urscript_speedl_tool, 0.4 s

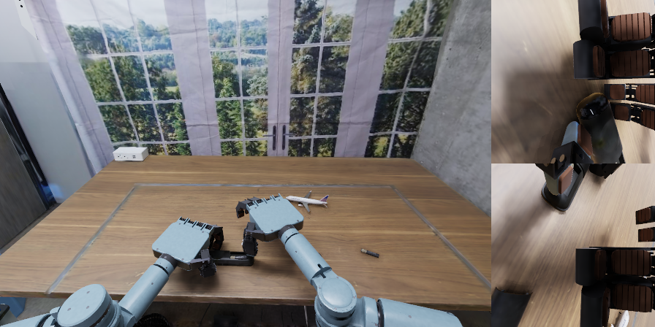R 17 476 471, -13 99 6, -1 6 -100, 107, tips -75 -55 120, -106 -174 113, -84 -190 108, -14 -82 62, 5 -92 53. L -94 518 435, 12 99 8, 2 -8 100, 38, tips -72 78 104, -80 134 114, -53 134 110, -12 82 61, 8 92 52. Base. Camera 526, 0 47 88, 100 0 0

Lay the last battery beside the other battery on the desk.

speedl(in_tool([-0.024, 0.052, -0.020, 0.38, 0.07, -0.02]), a=5) # right
rq_move(96) # right
set_thumb([0.002, -0.015, -0.007]) # right
set_index([0.019, 0.033, 0.010]) # right
set_middle([0.021, 0.039, 0.014]) # right
set_ring([0.000, 0.000, 0.000]) # right
set_little([0.000, 0.000, 0.000]) # right
speedl(in_tool([0.000, 0.000, 0.000, 0.00, 0.00, 0.00]), a=5) # left
rq_move(248) # left
set_thumb([0.000, 0.000, 0.000]) # left
set_index([0.000, 0.000, 0.000]) # left
set_middle([-0.001, 0.002, 0.001]) # left
set_ring([0.000, 0.000, 0.000]) # left
set_little([0.000, 0.000, 0.000]) # left
set_base([0.000, 0.000, 0.000])
